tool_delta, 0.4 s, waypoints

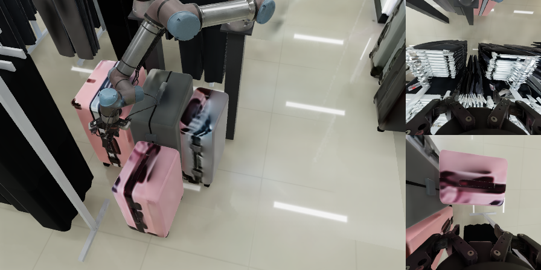R -450 1329 967, -15 98 -9, -25 -13 -96, 88. L -290 616 2021, 9 87 48, -98 -1 20, 88. Camera 1997, -1 80 61, 100 1 0

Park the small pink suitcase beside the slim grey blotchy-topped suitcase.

R517476652502499505500 L500500500500500500501
